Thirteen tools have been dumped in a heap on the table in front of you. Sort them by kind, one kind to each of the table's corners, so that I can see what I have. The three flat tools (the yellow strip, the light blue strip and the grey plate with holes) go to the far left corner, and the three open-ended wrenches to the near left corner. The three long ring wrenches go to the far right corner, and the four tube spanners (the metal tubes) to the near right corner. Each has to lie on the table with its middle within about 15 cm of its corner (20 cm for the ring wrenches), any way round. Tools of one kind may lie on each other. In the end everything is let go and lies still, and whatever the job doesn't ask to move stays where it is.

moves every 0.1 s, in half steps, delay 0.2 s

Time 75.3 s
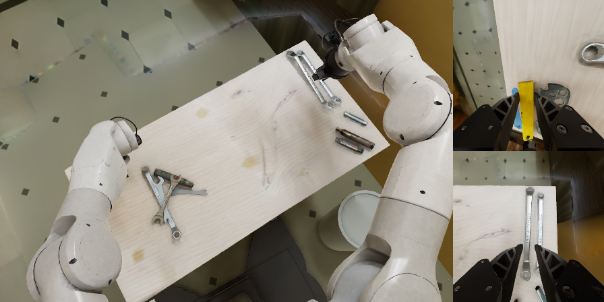C571 R568724385485596525585500553024e576621303 L410740324470594513550528418022e438638249

L499494502
L500478500
L500462500501498498500
L519440490509488486500
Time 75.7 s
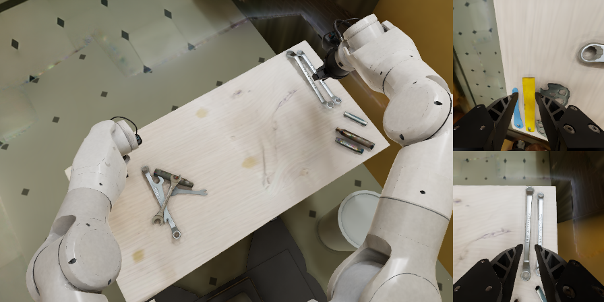C571 R568724385485596525585500553024e576621303 L410740324470594513550528418031e438637249

L542430477516480478500
L581448459519476471500
L612478443519474464500
L621496436517474459500
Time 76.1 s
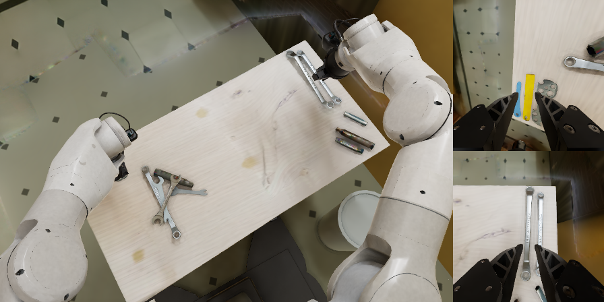C571 R568724385485596525585500553024e576621303 L413728323476595517559529425031e431624246

L620498439517474459500
L616500438514472461500
L619502437513474458500e456518452
L594512451510480467500e472520471
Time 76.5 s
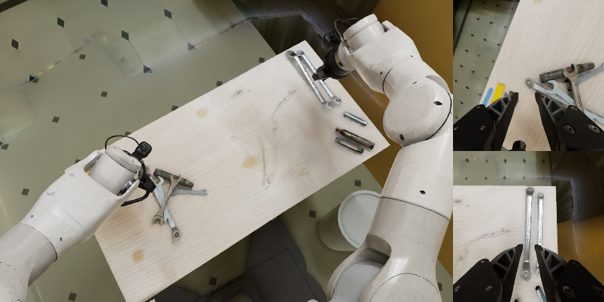C571 R568724385485596525585500553024e576621303 L435725312496596529580520444031e415620233

L569526461504486476500
L538532478502490484500
L514532490501494492500
L501524498
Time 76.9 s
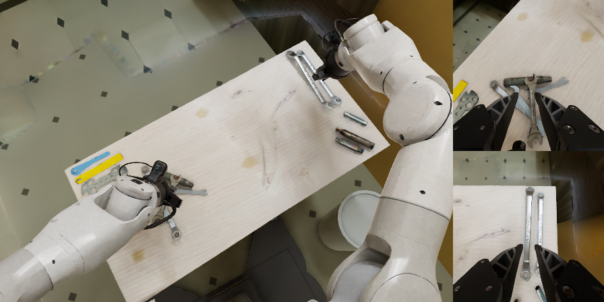C571 R568724385485596525585500553024e576621303 L455729302515592537591502459031e408625226

L496520499
L500510500
hold
hold
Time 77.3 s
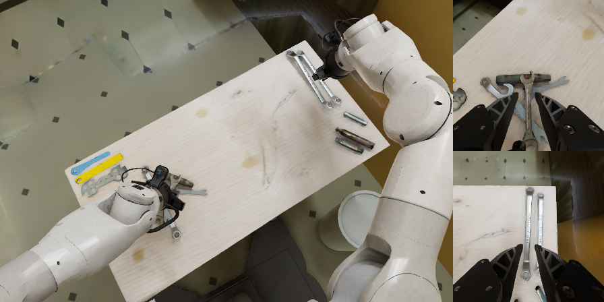C571 R568724385485596525585500553024e576621303 L456733301516591538592500461031e408629226

hold
L502502501500500500494
L505502504500500500494
L503512503
L501522503
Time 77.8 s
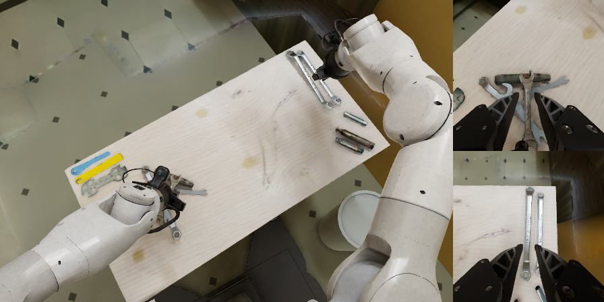C571 R568724385485596525585500553024e576621303 L456734301516591538592500461029e408629226

L500522500
L500514500
L500508500
L498508499
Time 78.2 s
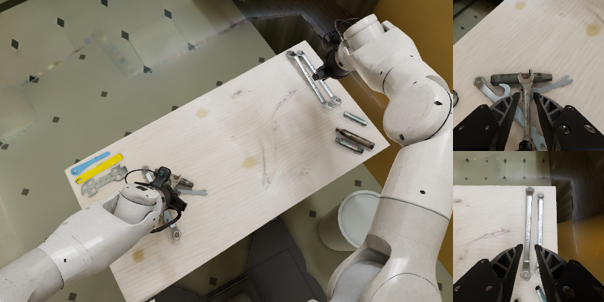C571 R568724385485596525585500553024e576621303 L456737302516591538592500461026e409631227

L501506498
hold
L500500500500500500474
L500500500500500500474
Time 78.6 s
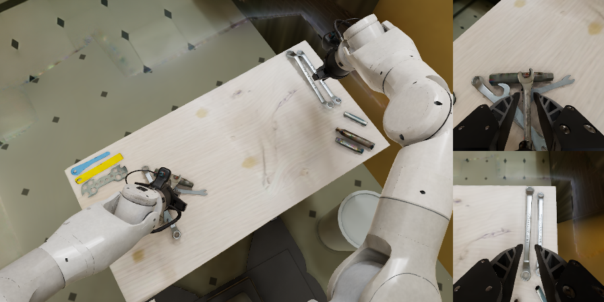C571 R568724385485596525585500553024e576621303 L456738302516591538592500461026e409632228

L500500500500500500485
L500500500500500500485
L500500500500500500485
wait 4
L500482500
L500464500
L498438487500508500490
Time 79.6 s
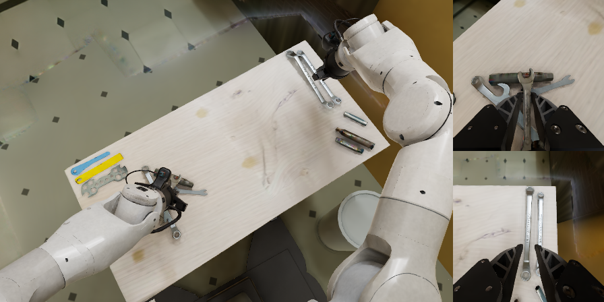C571 R568724385485596525585500553024e576621303 L457738301516591538592500461016e409631227

L498424470499514502490
L497450431498522506490
L498482395495530507490
L500504372492534505490
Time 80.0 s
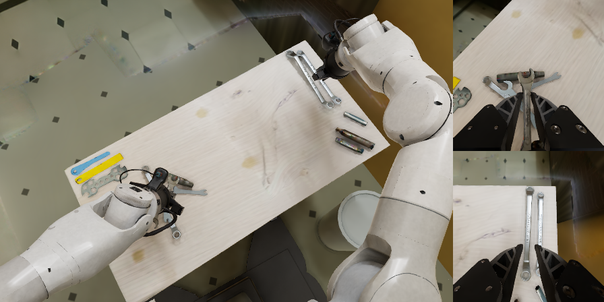C571 R568724385485596525585500553024e576621303 L456727296517592536589501454016e406624222

L500504377492536504490
L501506375493536502490
L498506378495534502490
L499516385495532502490
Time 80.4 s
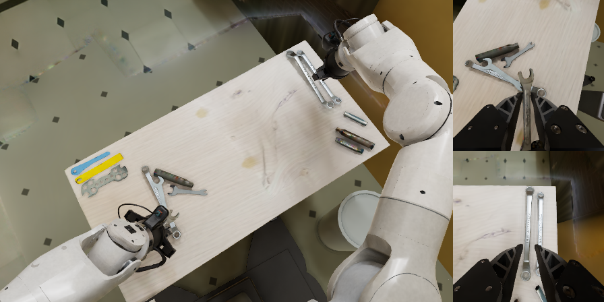C571 R568724385485596525585500553024e576621303 L455727275521594528577502436016e401618212

L501526392496530501490
L501538426496522501490
L501546456496514499490
L500542483498508499490
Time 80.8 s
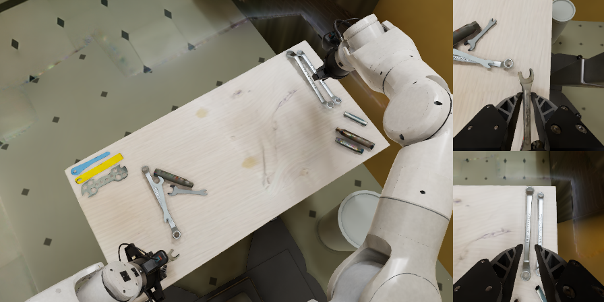C571 R568724385485596525585500553024e576621303 L455732250525595518557501418016e398616201

L498534493497504501490
L499524502
L499516502
L499508502
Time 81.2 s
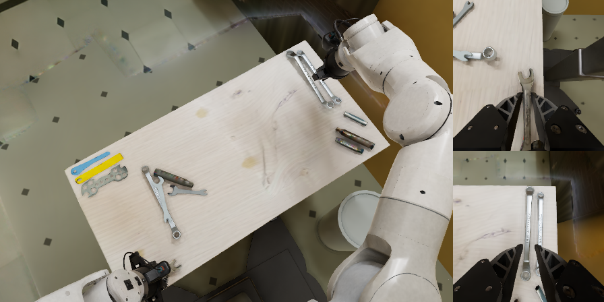C571 R568724385485596525585500553024e576621303 L455739245526595515553499415016e398619203

hold
hold
hold
hold
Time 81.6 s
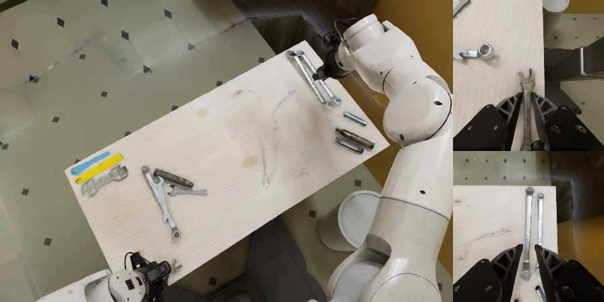C571 R568724385485596525585500553024e576621303 L455741245526595515552499415016e398620204

L499498502502500501514
L499498502500500500509
L501498498500500500507
L499496502
L500478500500498500500
L498462499498496499500
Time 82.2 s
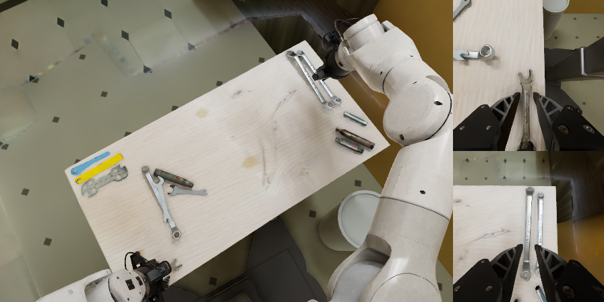C571 R568724385485596525585500553024e576621303 L455741246526595516552500415025e398620204

L497442520494478500500
L496428539490462503500
L494442570492456504500
L492466586492452504500
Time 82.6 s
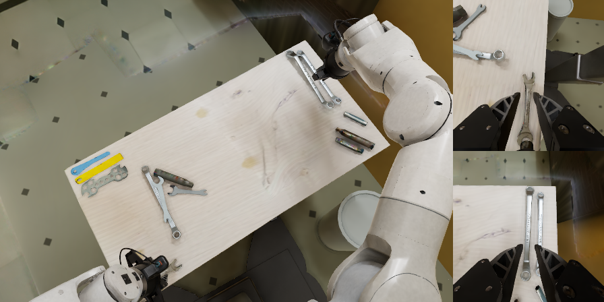C571 R568724385485596525585500553024e576621303 L454732248523596515562497422025e398616202

L487488593492450505500
L491498590492450505500
L489502588492448504500
L487502587494448504500
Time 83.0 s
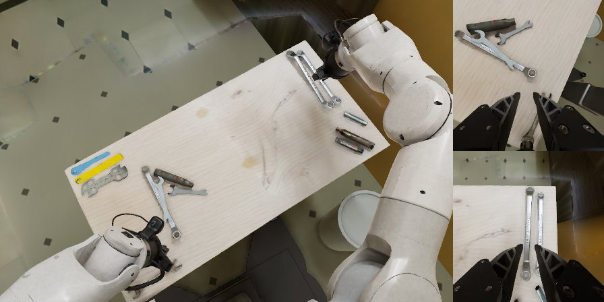C571 R568724385485596525585500553024e576621303 L453726265515598515586495449025e400616209

L486502591496448505500e539502568
L488500591496450505500e544504567
L484500596497448508500
L485502599500448506500
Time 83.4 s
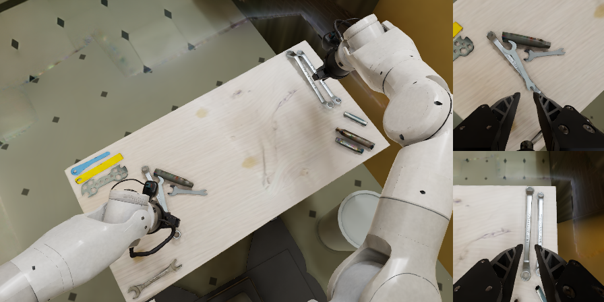C571 R568724385485596525585500553024e576621303 L451726283507599514599495486025e407619223

L489516583501456504500
L489530566501464504500
L491536535499476502500
L495532515500486500500
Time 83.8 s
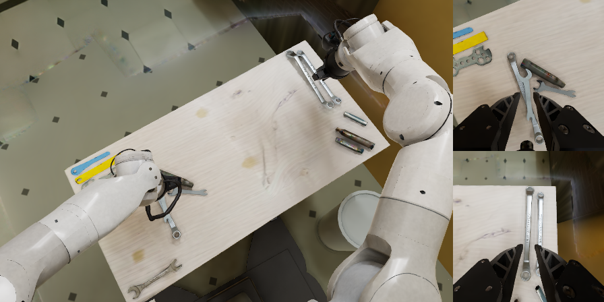C571 R568724385485596525585500553024e576621303 L449728300498599514598499520025e416622235

L497526501500494500500e499530502
L501522498e496528499
L501510498
L498502499
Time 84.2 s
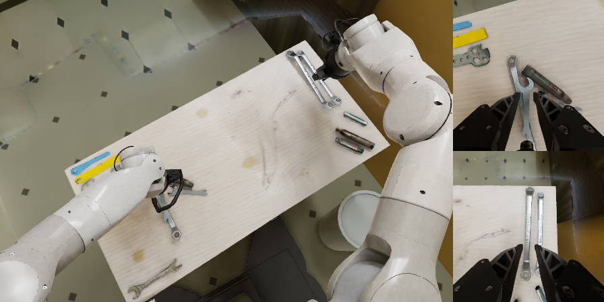C571 R568724385485596525585500553024e576621303 L449734304496599514596500528025e419628238

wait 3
L497504497
L496506492
L498506493
L499508496
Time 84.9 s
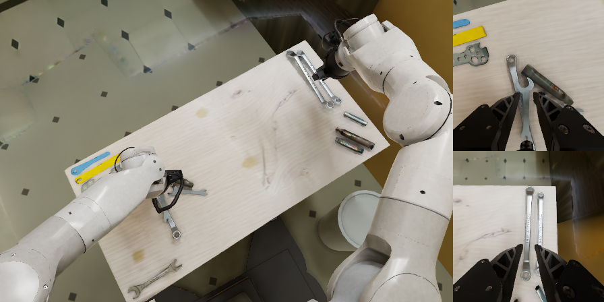C571 R568724385485596525585500553024e576621303 L449735304496599514596500528025e419630238

L501512498
L499514497
L501512498
L502512501
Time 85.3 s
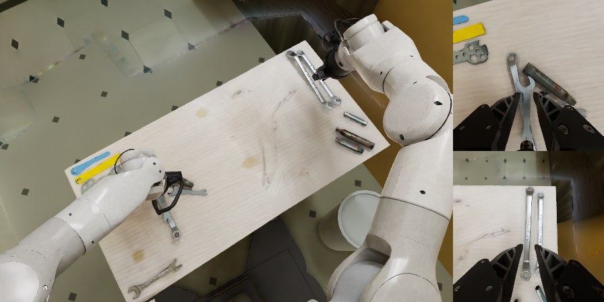C571 R568724385485596525585500553024e576621303 L448736303496599514596499529025e418630237

L502512501
L501512498
L501512498
L503510499
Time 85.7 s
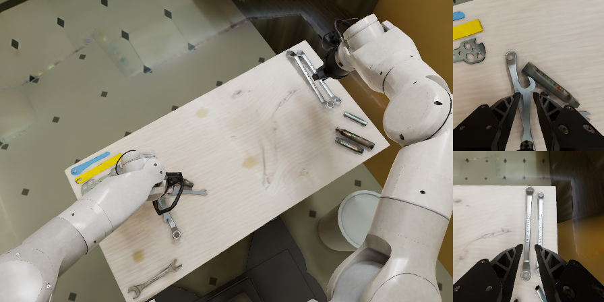C571 R568724385485596525585500553024e576621303 L448738303496599514596499529025e419632238

L503508499
L500500500
hold
hold
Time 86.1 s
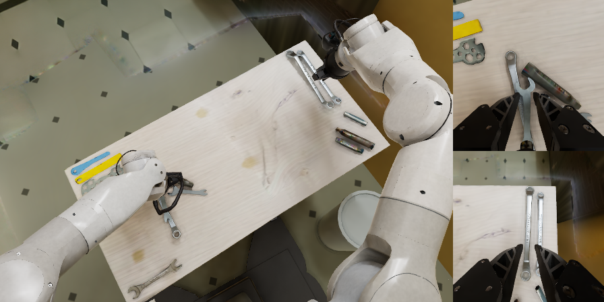C571 R568724385485596525585500553024e576621303 L448739303496599515596500529025e419632238

hold
L500500500500500500475
L500502500500500500475
L500502500500500500482
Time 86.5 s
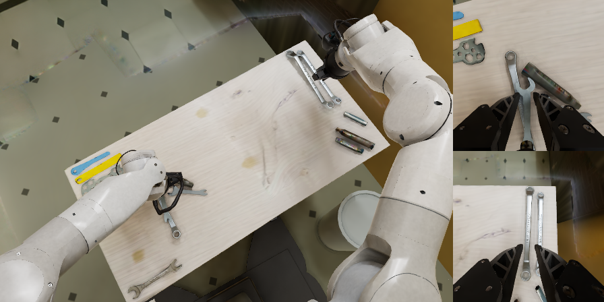C571 R568724385485596525585500553024e576621303 L448739303496599514596500528021e419632238

L500500500500500500482
L501500498500500500482
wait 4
L500480500
L500460500
L499440485499518502490
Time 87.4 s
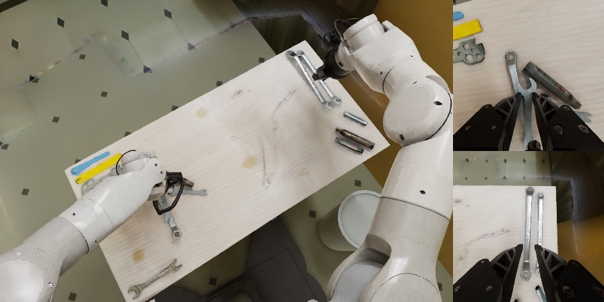C571 R568724385485596525585500553024e576621303 L448738303496599514596500528018e419631238

L500434464497538503490
L502456441497548503490
L503484422497550503490
L504502412493552502490
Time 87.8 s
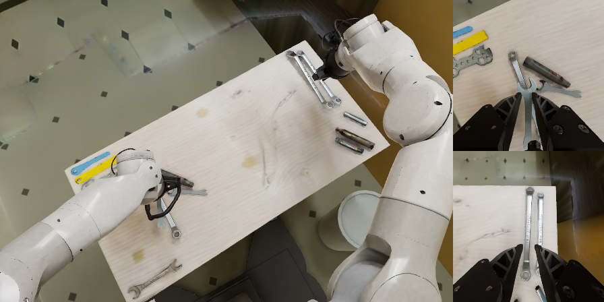C571 R568724385485596525585500553024e576621303 L448729299497599513599501515018e416624235

L506502419496554501490
L505502423496552501490
L503502420496552501490
L503502422497552501490
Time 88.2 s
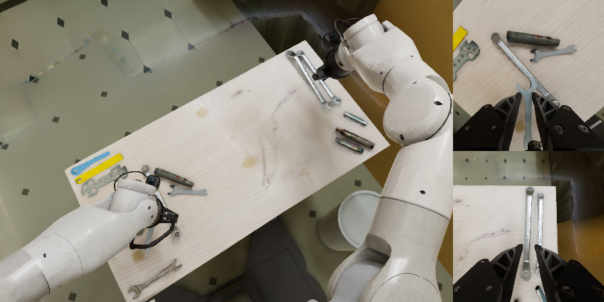C571 R568724385485596525585500553024e576621303 L448728281500599510596503473018e408620225

L503504420496552499490e489466471
L505510421496552499490e499458480
L499516421497552501490
L502536435498546499490
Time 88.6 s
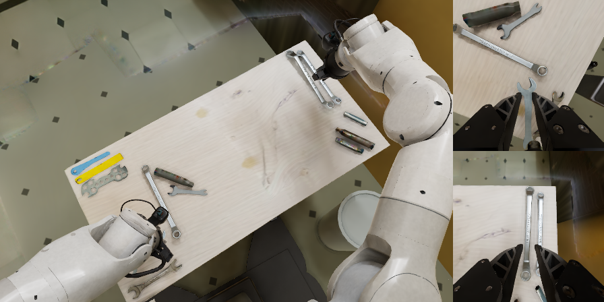C571 R568724385485596525585500553024e576621303 L449729266504600507581501442018e404617218

L502548454499538497490
L502544477498524499490e515502529
L501536492498514499490e516504531
L499524504502506501490
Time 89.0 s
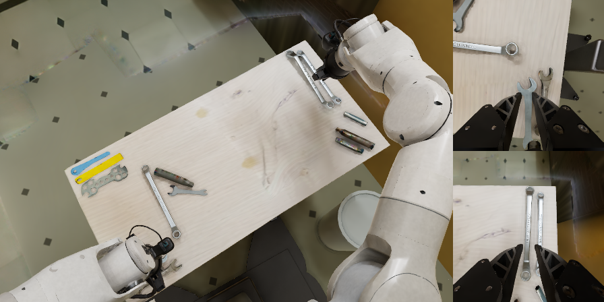C571 R568724385485596525585500553024e576621303 L449737253506600504556500417018e404615217

L497520501
L501510504
L501504504
L501502504
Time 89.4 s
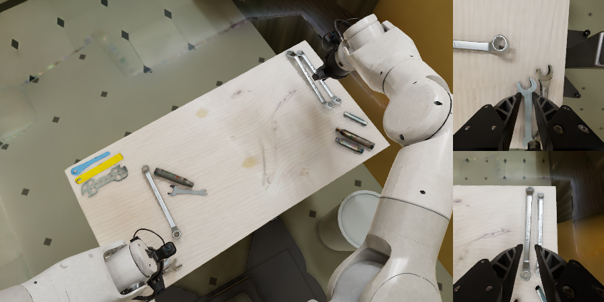C571 R568724385485596525585500553024e576621303 L449742252506600504553500415019e405616220

L501502504
L501502504
L501502504
L501502504
L499502504
R481502489500498500500 L499500504500500500514
R462502476500496500500 L501500504500500500509
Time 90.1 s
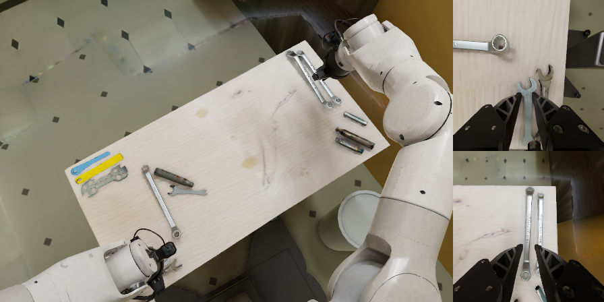C571 R568724385485596525585500553024e576621303 L449742252506600504553500415018e406617220

R429500455498490499500 L501498504502502501507
R410500444499488497500 L501498503
R389500432496484499511 L500478500
R381502425494482498511 L500460500500498500500
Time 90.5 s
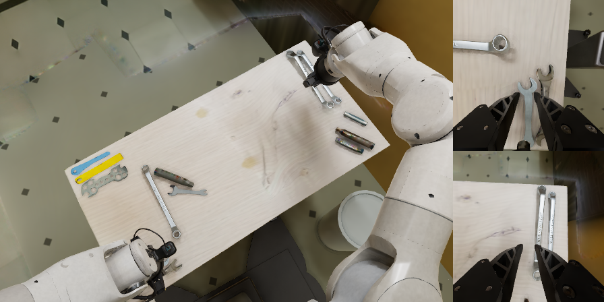C571 R559724379486596525583498556024e577617302 L449742252506600504552500415027e406616220

R376500425496480499507 L500442500
R379500424497480497500 L501430503
R381500425497480497500 L501440504
R381502425497478497500 L501454504e509456486
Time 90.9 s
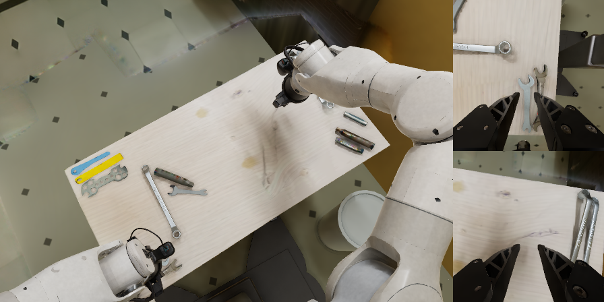C571 R536725365486597520576497565034e574611302 L449733251506600503553499415027e405611217

R382504425495478496500 L501468503e513464494
R382506421495478496500e445502512 L499478504
R384506422495478496500e443506511 L499490502
R383506419494478498500 L499496502
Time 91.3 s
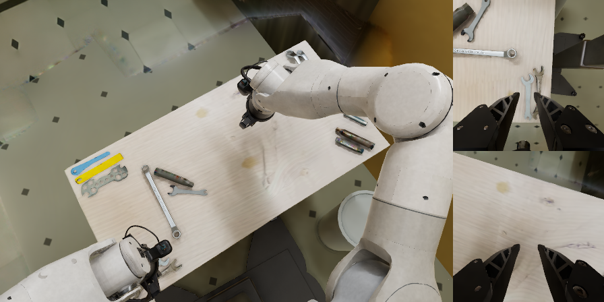C571 R513725350486598517566496575034e563608303 L449725252506600504553500415027e406603213

R386506422496478499500
R386506422496478499500
R386506422497480497500 Le509490505
R384506426497482497500 Le509488505
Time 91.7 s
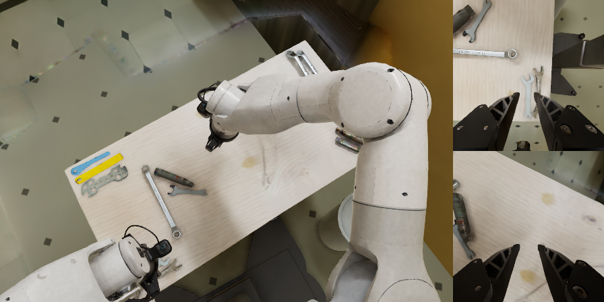C571 R489726335486598512554498584034e550609305 L449724252506600504553500415027e407602213

R386506427496482499500
R387506429496482499500
R410514444498486499500
R430522458498490499500e447536489
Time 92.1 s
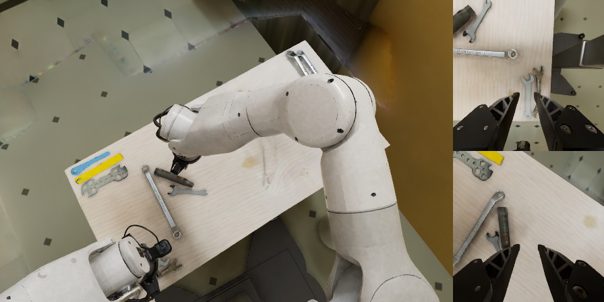C571 R466727319487599507542499591034e532611303 L449724252506600504553500415027e408601214

R466532477
R483534488
R496528499
R498522499
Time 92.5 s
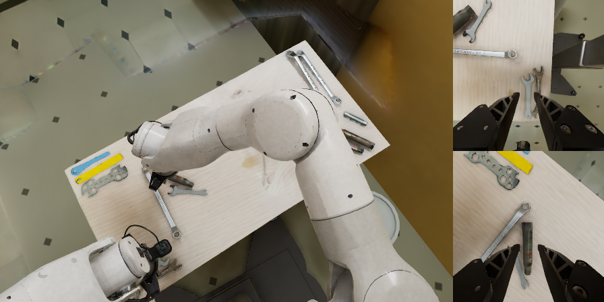C571 R455732312487599505537500593034e522617301 L449724252506600504553500415027e408601214

R500512500
R501506498
hold
hold
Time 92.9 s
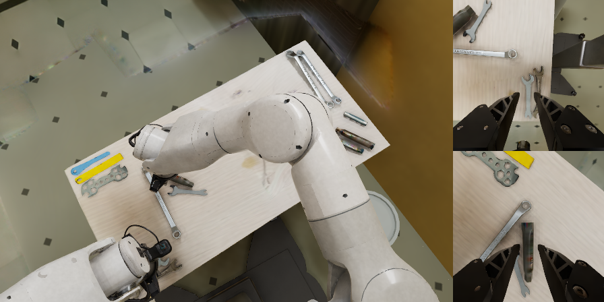C571 R454735312487599505537500593034e521620301 L449724252506600504553500415027e408601214

R499512497
R497520497
R499524497
R500524500
R500518500
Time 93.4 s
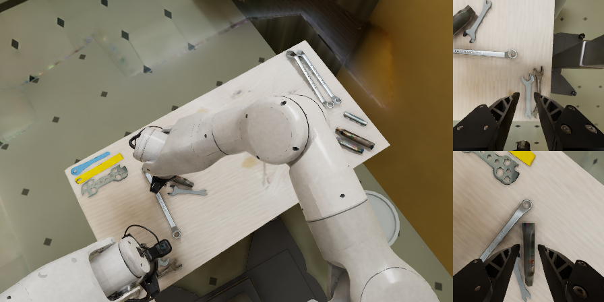C571 R454737312487599505537500593034e520622301 L449724252506600504553500415027e408601214

R500514500
R500508500
R500508500
R500504500500498500465
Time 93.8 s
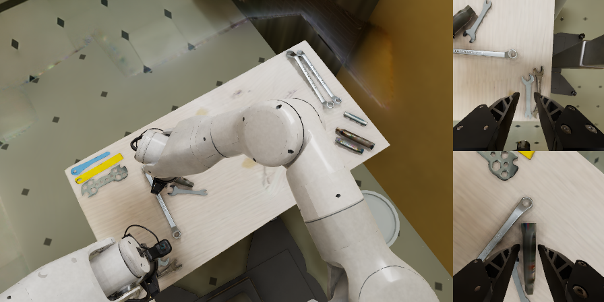C571 R454740312487599505537500593034e519624301 L449724252506600504553500415027e408601214

R500502500500498500465
R500500500500500500478
R500500500500500500478
R500500500500500500478
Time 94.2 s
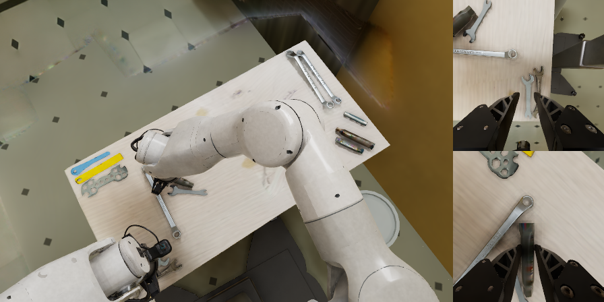C571 R454741312487599505536500593022e519624301 L449724252506600504553500415027e408601214

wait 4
R500478500
R500456500
R520428509
R541416515
R581444528502502501490
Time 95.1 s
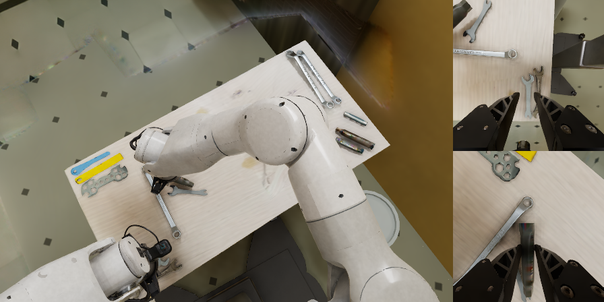C571 R455736311487599505536500593022e522620301 L449724252506600504553500415027e408601214

R613476535502504501490
R632498535
R628498534497504501490
R628498534
